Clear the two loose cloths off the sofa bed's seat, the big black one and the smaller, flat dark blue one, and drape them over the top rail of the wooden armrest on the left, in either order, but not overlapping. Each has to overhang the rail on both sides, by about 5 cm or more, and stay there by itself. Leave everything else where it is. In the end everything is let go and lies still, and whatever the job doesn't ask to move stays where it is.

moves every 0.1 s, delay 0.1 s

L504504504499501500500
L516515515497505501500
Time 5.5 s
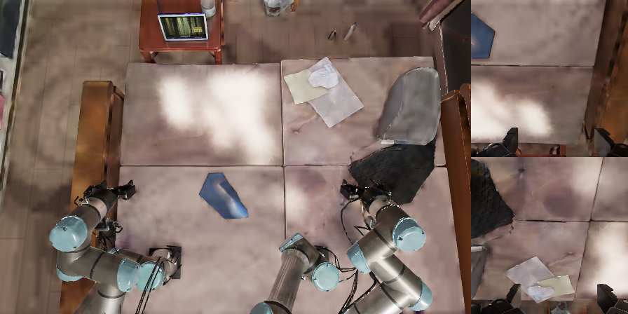C580 R611740269500586551400502497088 L401741268502587549400502500087

L533532530494511503500
L556555546490519505500
L578579557486526507500
L566569547488522505500
L580588547486527506500
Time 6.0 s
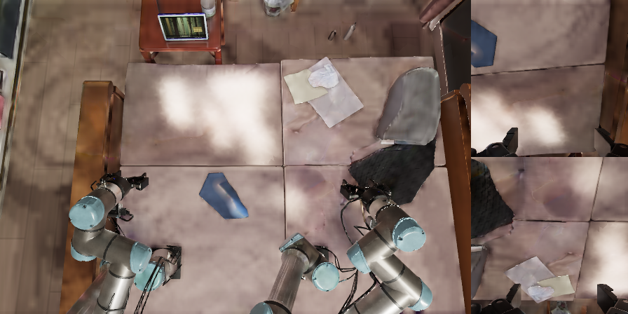C580 R611740269500586551400502497088 L412752279505591542401499514087

L592607543484531507500
L576589532487526506500
L588609527484530506500
L565582516488522505500
L576603510486527505500
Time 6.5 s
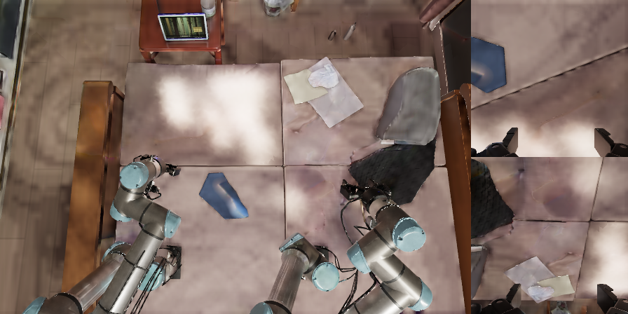C580 R611740269500586551400502497088 L436779291509596525409497541087

L582620500484530506500
L566600497487525504500
L569612487486527505500
L564614479486528505500
L549590480489522504500
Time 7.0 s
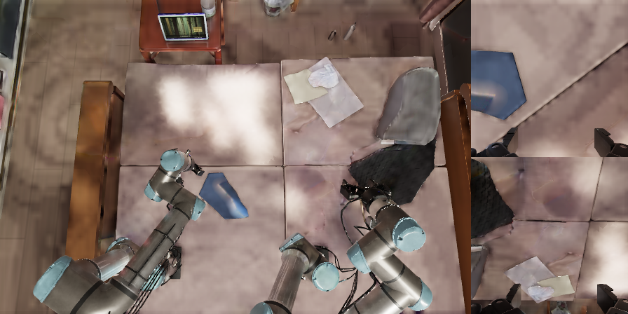C580 R611740269500586551400502497088 L458811293509599509424501565087

L545590476489521504500
L537579475490519503500
L529564478491515502500
L519545483494511501500
L511528489496506501500
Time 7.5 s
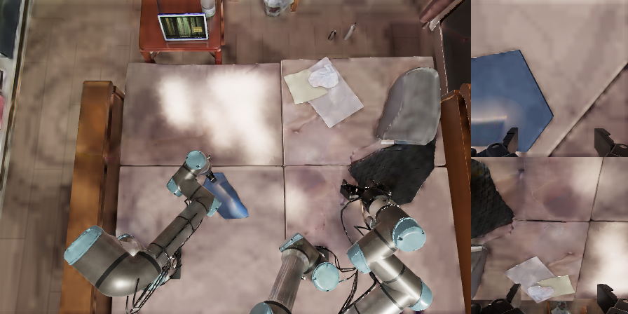C580 R611740269500586551400502497088 L471836287506600496439507579087

L506515494498503500500
L503508497
L502504498
L501502499
hold
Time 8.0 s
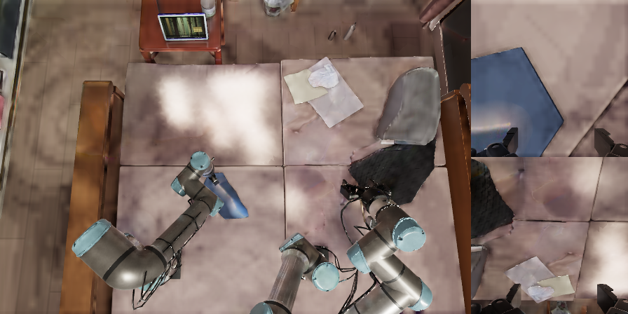C580 R611740269500586551400502497088 L473841285505600493442509581087

hold
hold
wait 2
L499501500500500501460
L499502500500500501460
L499502500500500501460
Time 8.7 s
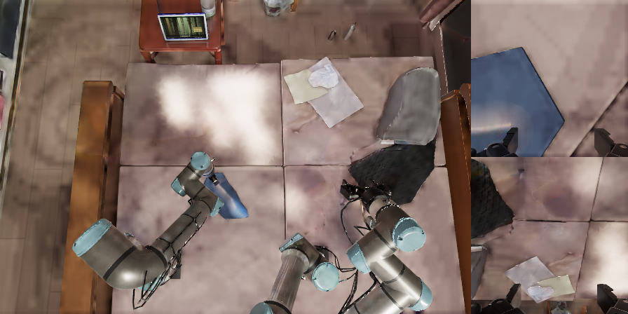C580 R611740269500586551400502497088 L474842285505600493443509581087

L498503500
L498503500500500500464
L498504500500500500478
L498504500500500500489
L498504500500500500489
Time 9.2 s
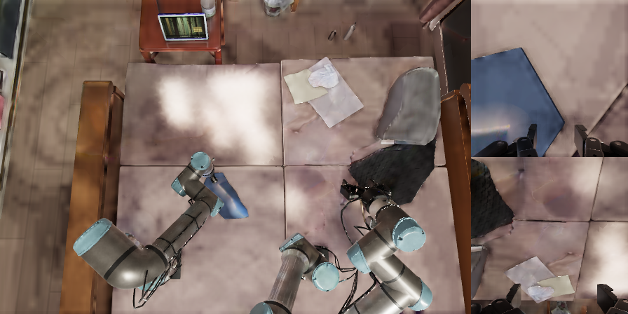C580 R611740269500586551400502497088 L473843284505600493443509581042

L498504500
L498504500
L498504500
L498504500
L498504500
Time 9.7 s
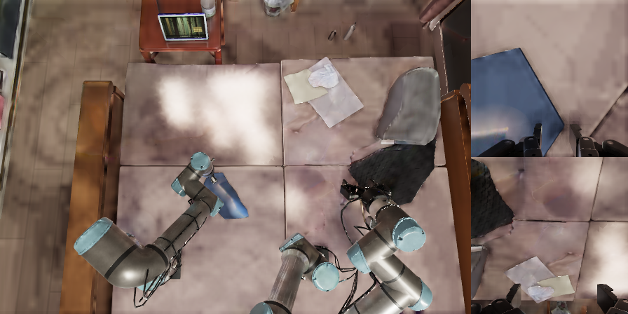C580 R611740269500586551400502497088 L473844284505600493443509582036

L498504500
L498504500
L498503500
L499503500
L499503500
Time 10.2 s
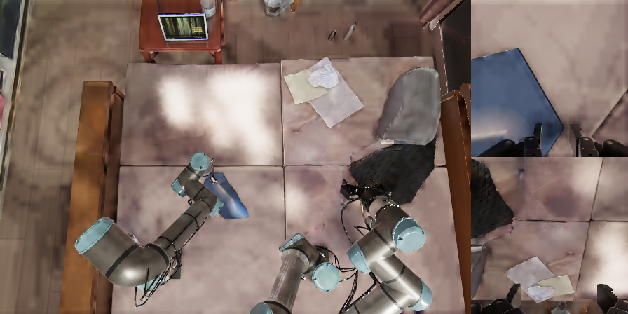C580 R611740269500586551400502497088 L472845284505600493443509582036

L499504500
L499504500
L499504501
L499504501
L499504501
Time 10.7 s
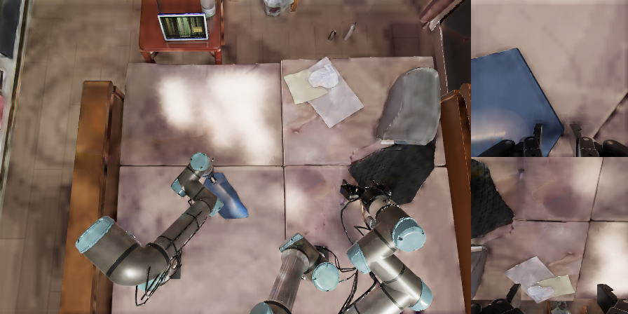C580 R611740269500586551400502497088 L472846284505600493443509582036

L499504500
L499504500
L500504500
L500504500
L500504500
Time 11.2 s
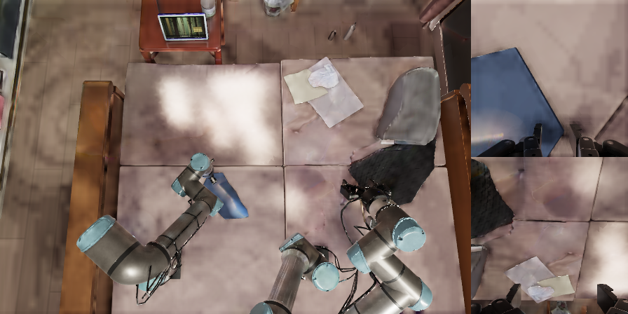C580 R611740269500586551400502497088 L472847284505600493443509582036

L500504500
L500504500
L500504500
L500504500
L500500500
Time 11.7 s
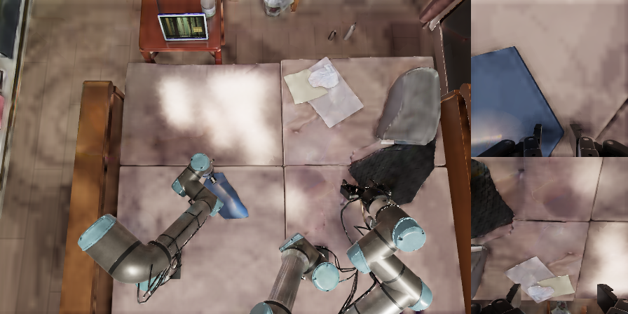C580 R611740269500586551400502497088 L472848284505600493443509582036

L500500500
hold
hold
L501499498500500500464
L502498497500500500464
L502498497500500500464
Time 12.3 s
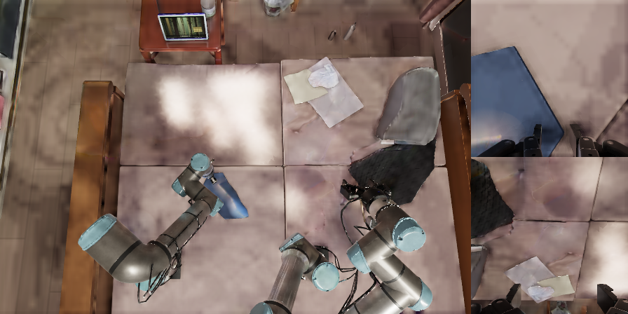C580 R611740269500586551400502497088 L472848284505600493443509581036

L502498497
L500487498500500500478
L499473498500500500484
L500473499500500500484
L501477501500500500484
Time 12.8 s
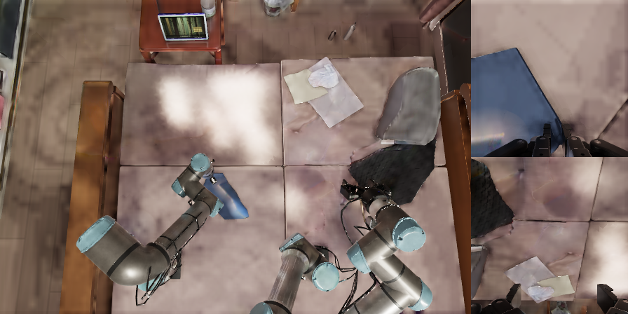C580 R611740269500586551400502497088 L473846283505600493443509582015

L501485501
L501492501
L501495501
L500497501
hold
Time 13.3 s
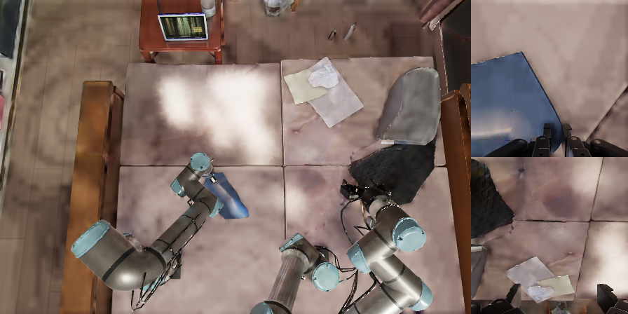C580 R611740269500586551400502497088 L473841283505600492443509582015

hold
hold
L495501496501496501490
L491502493502493501490
L488503490502490502490
L485503488503488503490
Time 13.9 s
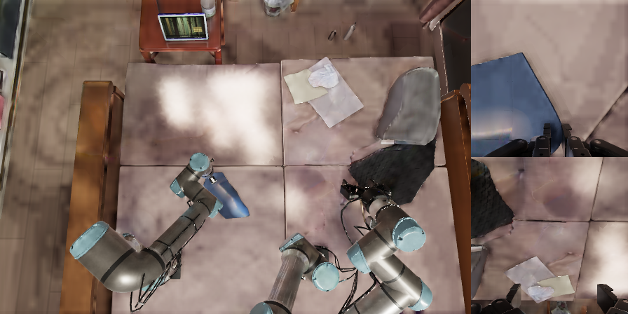C580 R611740269500586551400502497088 L472841283505600493441508580015

L483503486503487503490
L482503485503486503490
L481503485503486503490
L484503487503488503490
L484503487503488503490
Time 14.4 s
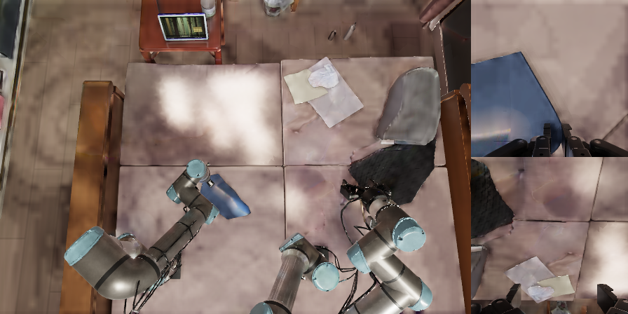C580 R611740269500586551400502497088 L467841279502600497430504572015

L483503487503487503490
L482503486503486503490
L481503485503486504490
L484502487502488503490
L484502486502488503490
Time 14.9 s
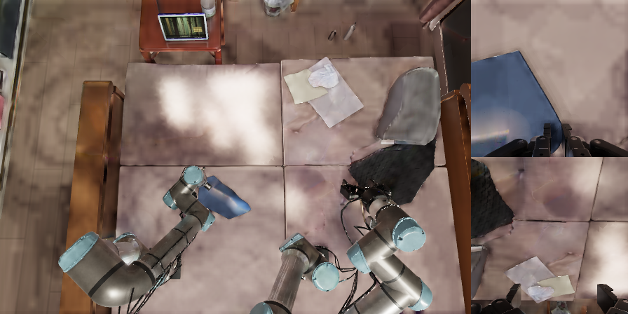C580 R611740269500586551400502497088 L462842275499600500421500561015

L484502486503487503490
L483502485503486503490
L482502484503485504490
L484501487503488503490
L484501486502489503490
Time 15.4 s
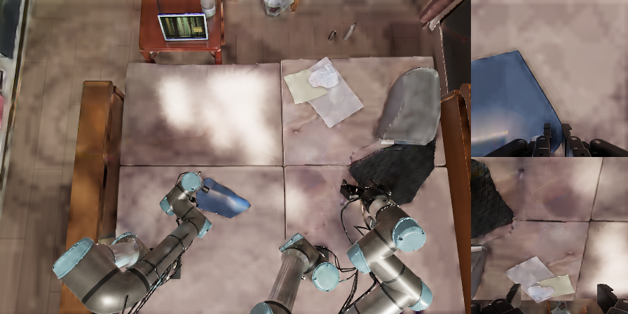C580 R611740269500586551400502497088 L458842271496600502413496550015

L483501485502490503490
L482501484501490504490
L481501483501489504490
L481500483501489504490
L481500483501489504490
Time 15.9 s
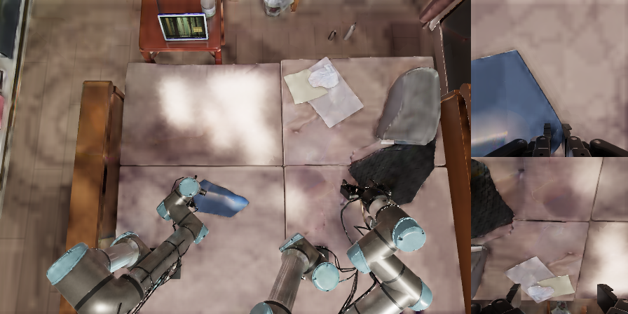C580 R611740269500586551400502497088 L453842266492600503409492540015

L481500483501489504490
L481500482501490504490
L481500482500490504490
L481499482500490504490
L481499482500490504490
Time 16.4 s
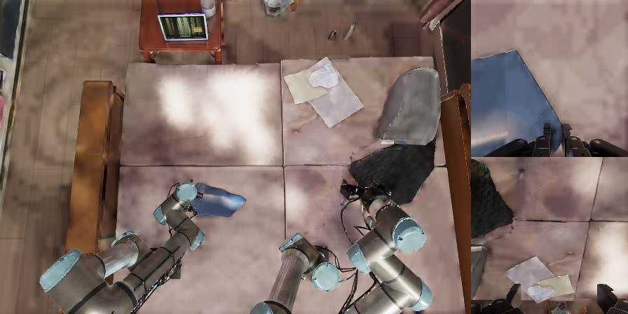C580 R611740269500586551400502497088 L448842261488599503405488529015

L481499482501489504490
L485500485501492503490
L485499485501491503490
L485499485500491504490
L484499484500491504490
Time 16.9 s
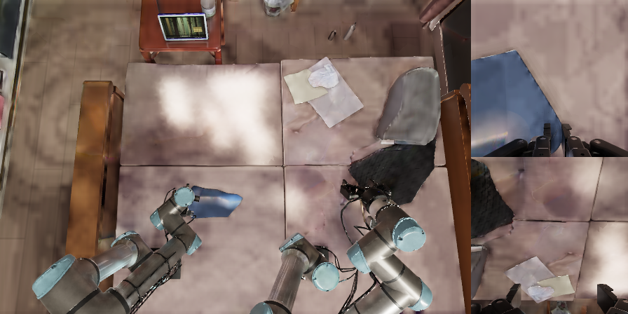C580 R611740269500586551400502497088 L443841256485599502403485520015

L482498483500490504490
L482498483501490504490
L481498482501490504490
L485499486501492503490
L484498487501492503490
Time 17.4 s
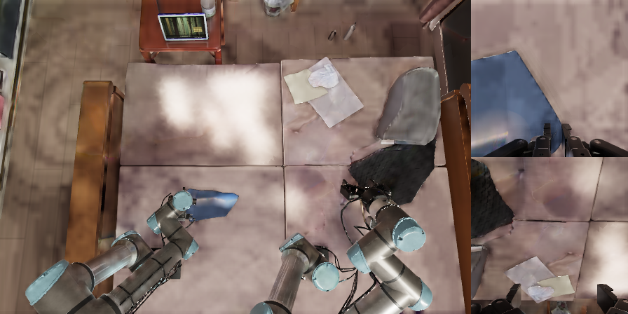C580 R611740269500586551400502497088 L438840251481598501402481510015

L484498487500491504490
L482497487500490504490
L481496486500490504490
L480496486501489504490
L480496486501490504490
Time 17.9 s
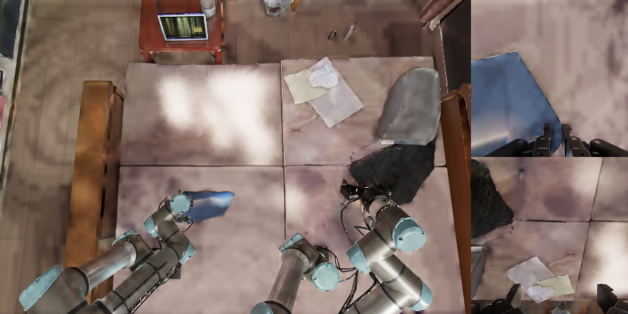C580 R611740269500586551400502497088 L433839247478597499403478500015

L479495487501491505490
L479495488500493506490
L478494488500495506490
L478493489500496507490
L477493489500496507490
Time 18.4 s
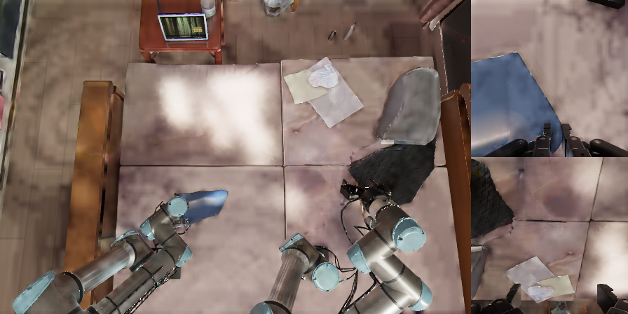C580 R611740269500586551400502497088 L428837243473596497404473492015

L477493489500496507490
L477493489500496507490
L482495492500497506490
L482494493499498506490
L481493494499499506490
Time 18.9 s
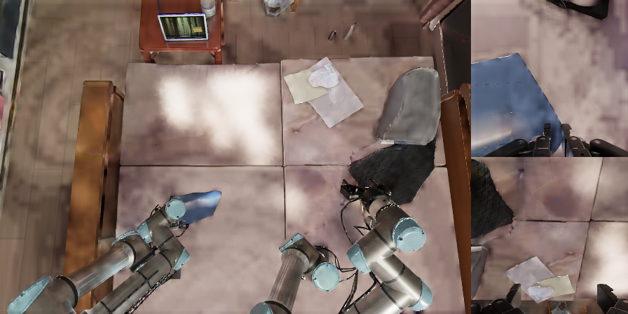C580 R611740269500586551400502497088 L421835240467594496407467488015

L479492495499499507490
L478491495499500507490
L477490495499500508490
L477490495499500508490
L477490496499500508490
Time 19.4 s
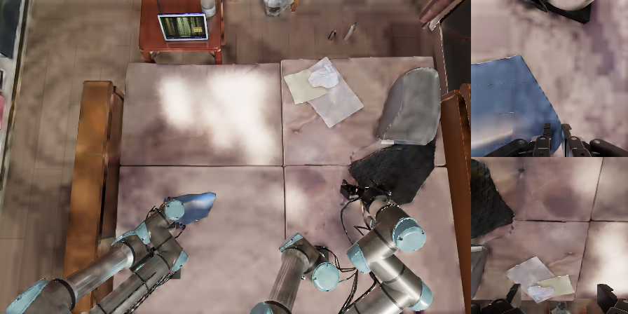C580 R611740269500586551400502497088 L415832238460592495409460488015

L477490496500500508490
L482492497500500506490
L482491497500500506490
L481491498500500506490
L480489498499500507490
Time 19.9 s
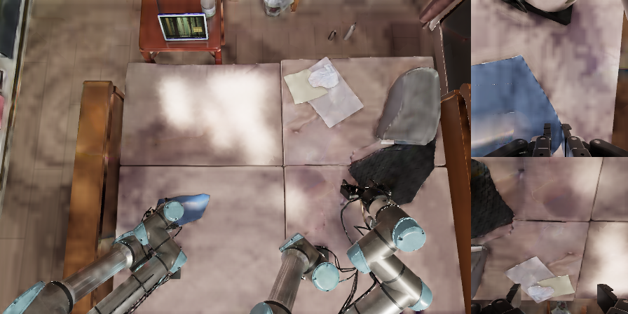C580 R611740269500586551400502497088 L409829237454589494412453488015

L479489498499500507490
L478488498499500507490
L478488498499500507490
L477488499499500508490
L477488499499500508490
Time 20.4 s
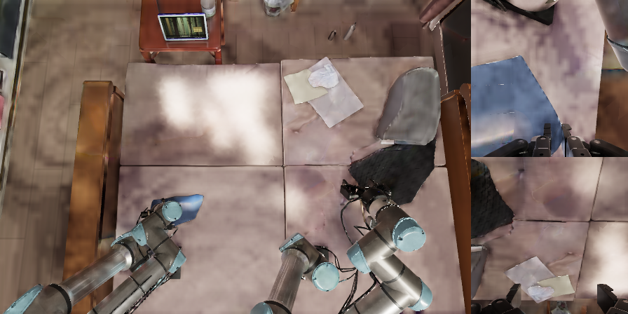C580 R611740269500586551400502497088 L403826236448585493416447489015

L482490499500500506490
L467479498499501511490
L451468498499502515490
L437455499499504519490
L427446499499506521490
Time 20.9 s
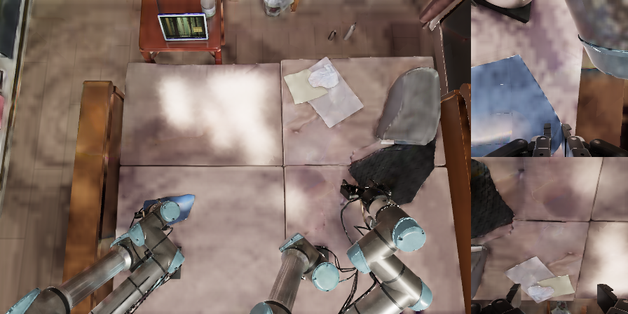C580 R611740269500586551400502497088 L394821235440579493421439490015

L442456500499505516490
L441452500499506516490
L439449501499507517490
L434442502499507519490
L429437502499508520490
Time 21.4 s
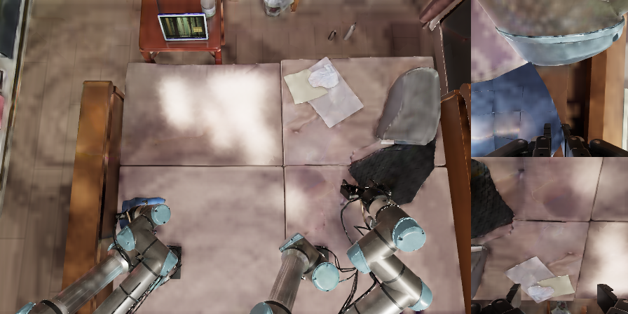C580 R611740269500586551400502497088 L375806235426567496433426495015

L445450502500506516490
L445448501500505510490
L444446501500504505490
L439440500500503500490
L434434500500502497490
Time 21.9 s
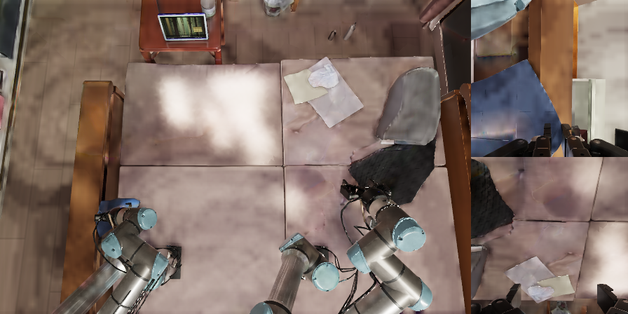C580 R611740269500586551400502497088 L357789235417556500444417500015

L448447499500502497490
L447445499500501496490
L446444498500501496490
L450447499500501496490
L453451499500501496490
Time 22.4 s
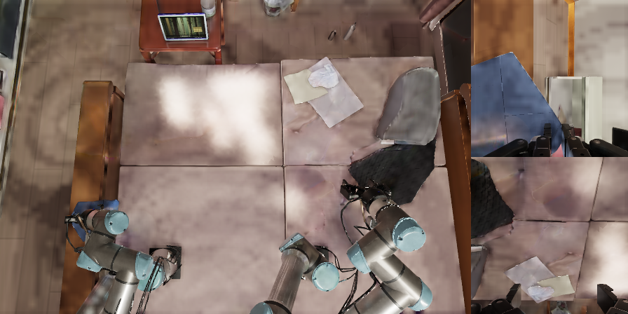C580 R611740269500586551400502497088 L341772235420559502441420501014

L466464499
L477477500
L487487500
L494494500
L497497501
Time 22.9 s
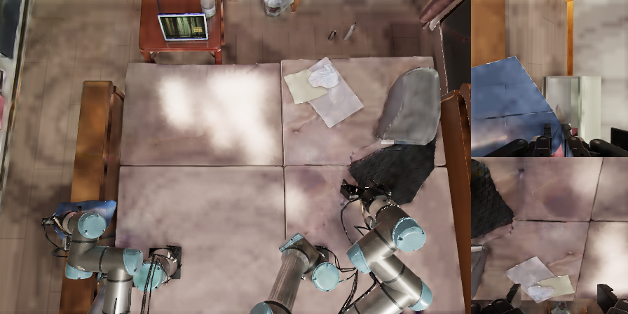C580 R611740269500586551400502497088 L331762234421562502438421501014

hold
hold
hold
hold
hold
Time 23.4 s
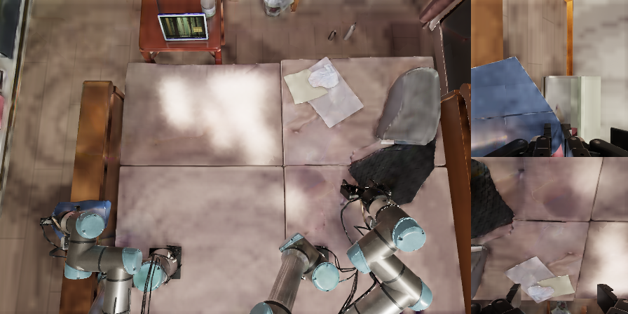C580 R611740269500586551400502497088 L330762234421562502438421501014

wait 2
L500503499499499499490
L499508496495498495490
L497515493491496489490
L494524490486494481490
L491532490483493473490
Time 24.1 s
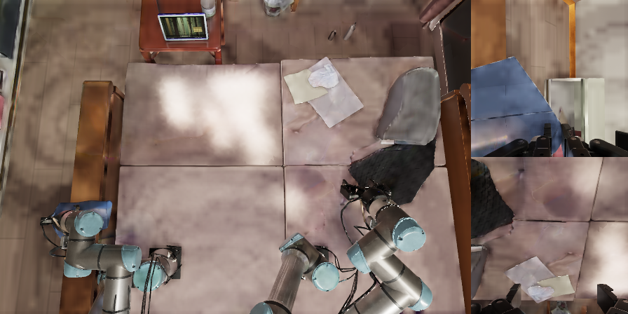C580 R611740269500586551400502497088 L330763234424565499435424503014

L488541492483492465490
L484547497485493458490
L478552502489494454490
L470554507495495452490
L460555511502497452490
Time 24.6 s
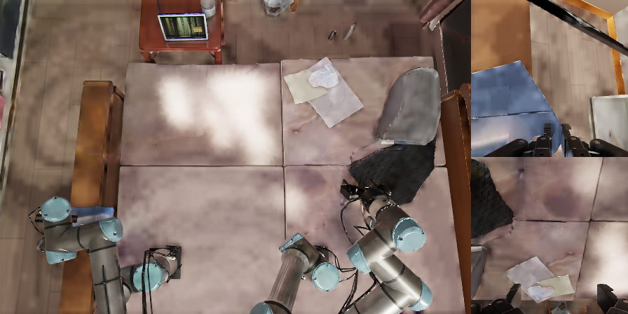C580 R611740269500586551400502497088 L327776231453586481412454507014

L452553513509498455490
L445549512514498460490
L443543509517499467490
L447535506517499474490
L458526503515499482490
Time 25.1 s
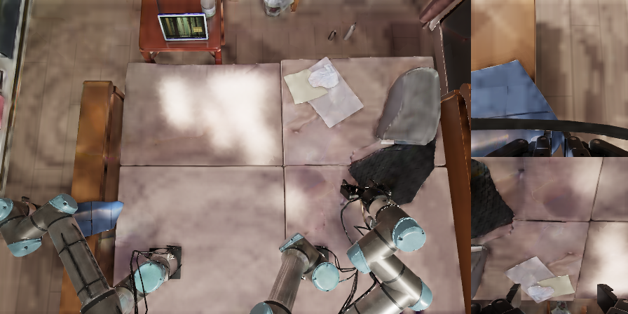C580 R611740269500586551400502497088 L313791234496599489400497503014

L471516501510499489490
L482509500506500494490
L490504500503500497490
L495502500
L497501500
